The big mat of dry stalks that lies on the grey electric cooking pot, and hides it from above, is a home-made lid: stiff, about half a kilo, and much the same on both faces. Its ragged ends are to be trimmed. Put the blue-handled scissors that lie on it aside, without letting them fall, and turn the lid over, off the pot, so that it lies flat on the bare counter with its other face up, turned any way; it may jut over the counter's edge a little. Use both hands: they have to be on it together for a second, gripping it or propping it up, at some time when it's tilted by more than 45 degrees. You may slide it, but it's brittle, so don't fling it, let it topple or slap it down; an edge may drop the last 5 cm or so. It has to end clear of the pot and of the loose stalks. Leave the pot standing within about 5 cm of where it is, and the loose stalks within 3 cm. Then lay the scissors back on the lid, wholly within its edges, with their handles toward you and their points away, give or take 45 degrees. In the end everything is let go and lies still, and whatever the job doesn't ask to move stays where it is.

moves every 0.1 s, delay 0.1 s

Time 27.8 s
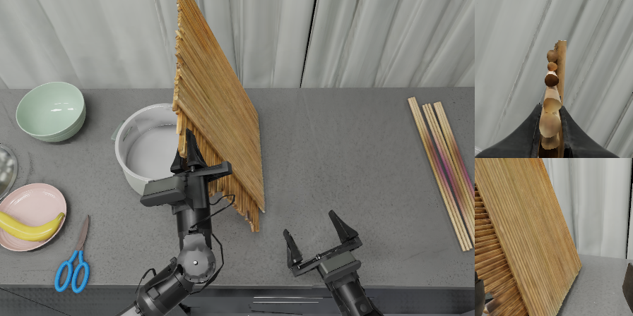C560 R528697328459494591591506541100 L473650350488483598594468506009

R477482504503501500500 L541497506502502526492
R471487502501501499500 L543498506502502526492
R465490502500501498500 L548499507501501528492
R463492502499503496500 L544501506501501526492
R463492503499504495500 L537503506502502524492
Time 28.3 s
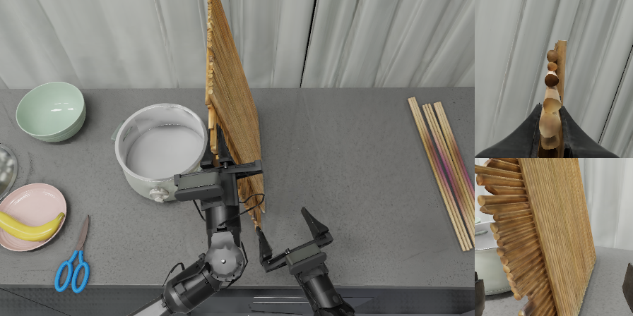C560 R514700331460501592592505540100 L486647350491481598598480506009

R464492503499505495500 L531505507502502523492
R469484512500509497500 L524506507501501520492
R474476522502513499500 L520506507501501519492
R484472517504509501500 L516506507501501518492
R489469517505508502500 L515506507502501517492
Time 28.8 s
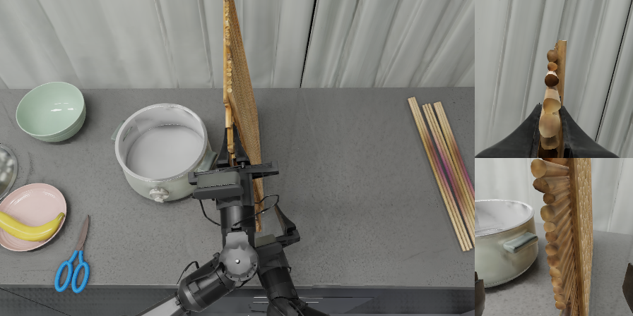C560 R501705337475512596597498526100 L491646350492481598599486505009

R491466517506507502500 L514506507502501517492
R491464515507505503500 L515507507502501517492
R492464514507504503465 L513506506501501516492
R494463512507503503465 L509505505501500513492
R495462511507502503479 L504503504501500508492
